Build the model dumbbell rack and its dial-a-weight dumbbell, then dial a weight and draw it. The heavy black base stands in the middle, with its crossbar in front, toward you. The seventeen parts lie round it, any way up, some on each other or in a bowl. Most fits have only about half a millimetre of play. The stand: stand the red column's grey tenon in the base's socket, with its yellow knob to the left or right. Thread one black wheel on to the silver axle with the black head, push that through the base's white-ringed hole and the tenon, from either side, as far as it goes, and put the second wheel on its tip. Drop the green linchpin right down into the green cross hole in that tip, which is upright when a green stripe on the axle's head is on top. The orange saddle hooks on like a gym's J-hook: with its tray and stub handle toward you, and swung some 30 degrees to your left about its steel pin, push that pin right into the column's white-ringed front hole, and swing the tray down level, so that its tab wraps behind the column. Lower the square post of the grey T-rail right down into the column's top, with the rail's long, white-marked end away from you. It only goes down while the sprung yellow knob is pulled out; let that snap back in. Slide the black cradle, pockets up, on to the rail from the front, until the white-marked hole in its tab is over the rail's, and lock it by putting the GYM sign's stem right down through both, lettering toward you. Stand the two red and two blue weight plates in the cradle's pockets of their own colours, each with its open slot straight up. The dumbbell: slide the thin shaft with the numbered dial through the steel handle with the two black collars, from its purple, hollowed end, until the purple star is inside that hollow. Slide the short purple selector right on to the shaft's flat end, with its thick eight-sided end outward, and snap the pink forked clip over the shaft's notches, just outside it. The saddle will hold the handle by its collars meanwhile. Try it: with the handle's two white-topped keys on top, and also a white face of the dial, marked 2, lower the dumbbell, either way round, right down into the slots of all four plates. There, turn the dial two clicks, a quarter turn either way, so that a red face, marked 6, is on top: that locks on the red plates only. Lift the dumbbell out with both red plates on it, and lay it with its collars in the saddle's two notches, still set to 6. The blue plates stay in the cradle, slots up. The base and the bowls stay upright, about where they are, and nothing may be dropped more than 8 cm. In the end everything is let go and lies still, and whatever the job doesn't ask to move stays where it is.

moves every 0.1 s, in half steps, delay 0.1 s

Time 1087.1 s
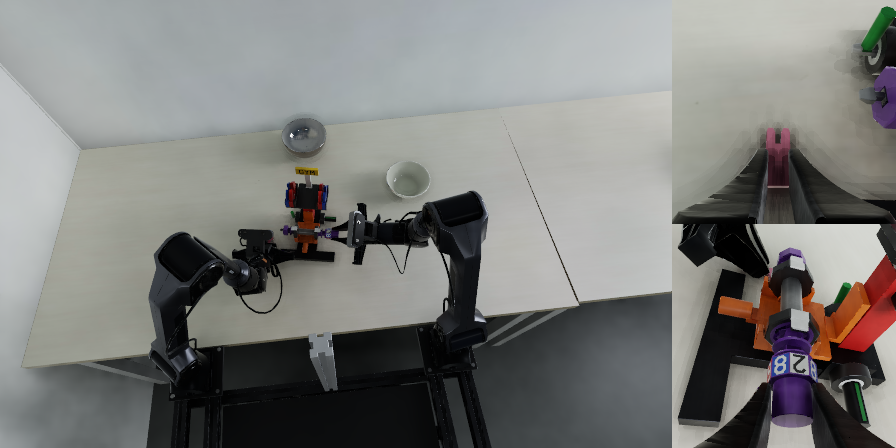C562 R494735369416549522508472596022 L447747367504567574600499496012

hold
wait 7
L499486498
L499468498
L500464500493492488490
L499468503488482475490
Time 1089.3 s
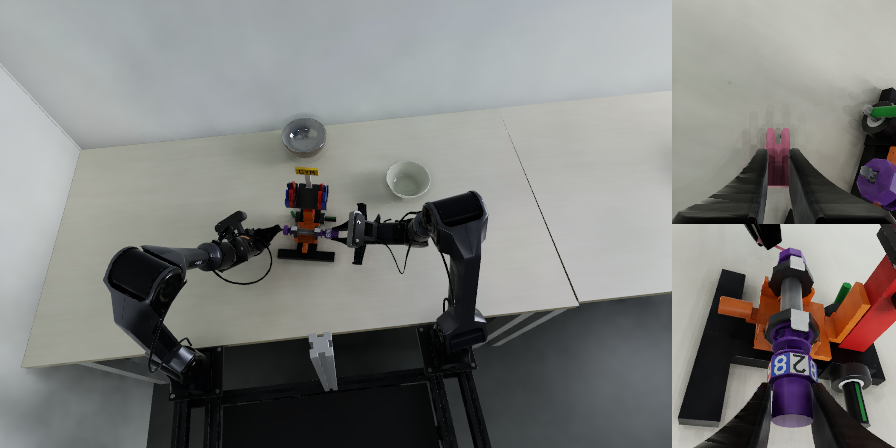C562 R493735369416549522508472596022 L444739368515580558583458537012

L510472509480478461490
L511472511478478463490
L513472510478478462490
L513472510475478460490
L515472509473478461490
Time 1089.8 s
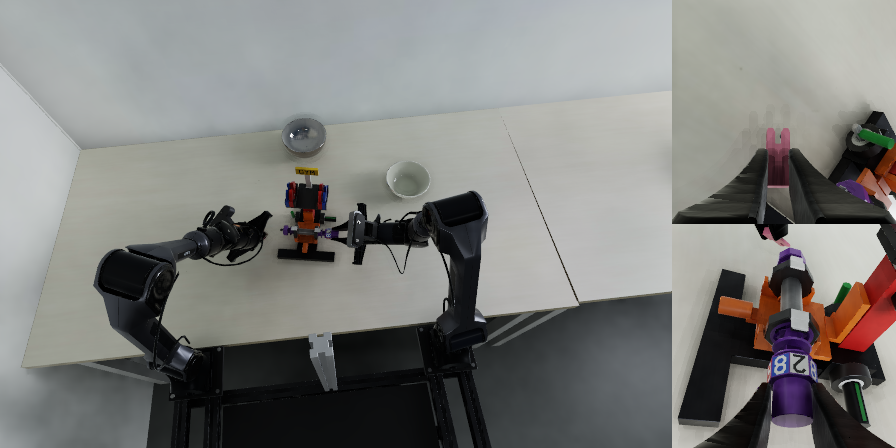C562 R493735369416549522508472596022 L444737369524584548563449559012

L515474509474478463490
L514478507470480465490
L515480505469482467490
L516478502467484466490
L517478499465484467490
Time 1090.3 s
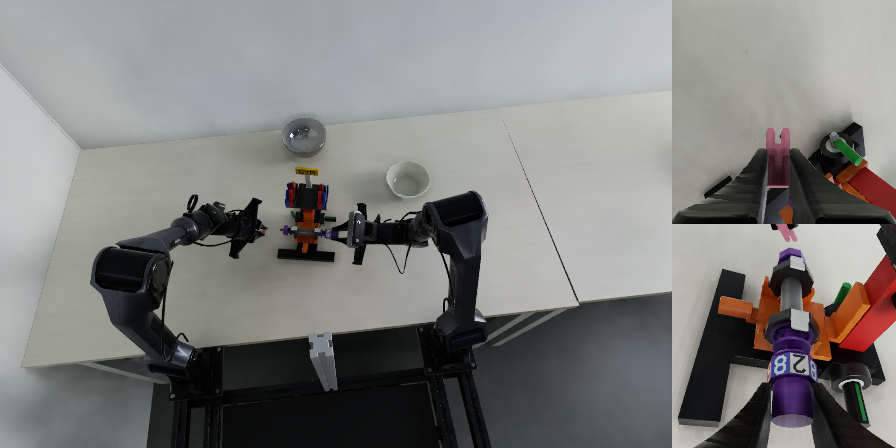C562 R493735369416549522508472596022 L444733371538586535536451580012

L519478499465486467490
L518478501463488468490
L519476503463490468490
L520474502461490468490
L522472500460492471490
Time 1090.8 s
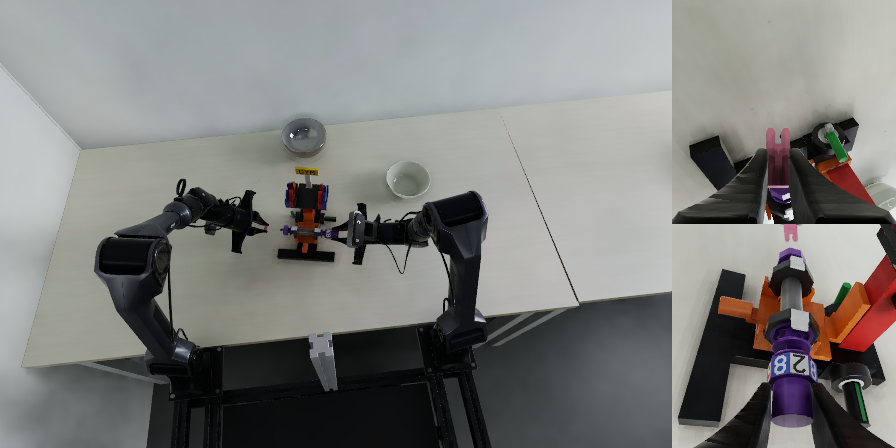C562 R493735369416549522508472596022 L446731372551584521518466592012

L523470499460494471490
L525468498459498474490
L527466498457500474490
L520472496469502482490
L514478492483502490490
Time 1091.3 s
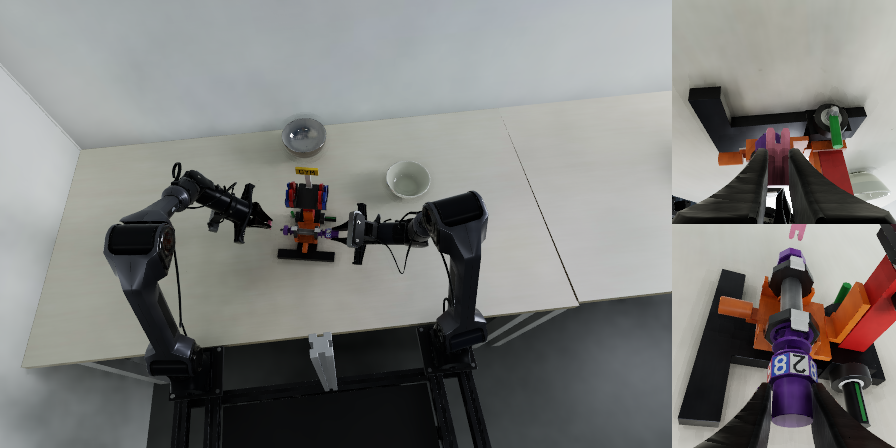C562 R493735369416549522508472596022 L449728373564577502508491599012

L508484493495504493490
L507486497498504496490
L507486497500504496490
L507486497500504496490
L506488498
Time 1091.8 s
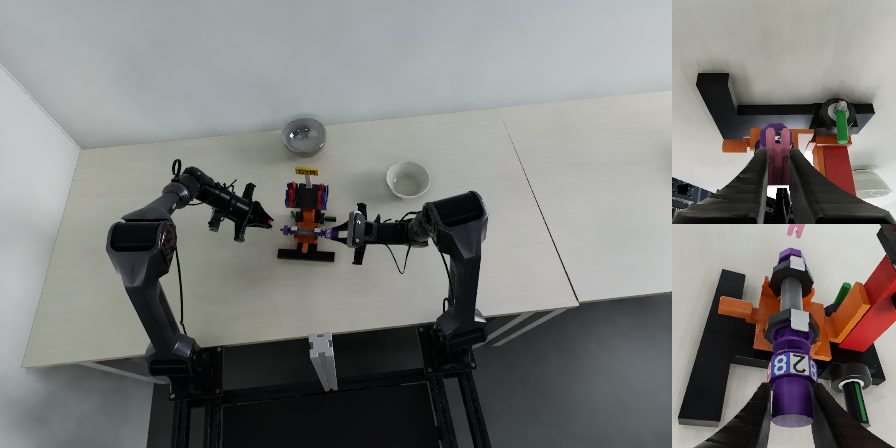C562 R493735369416549522508472596022 L450727372566576498508496600012

L504490500
L503492501
L503494501
L501496502
L501496502
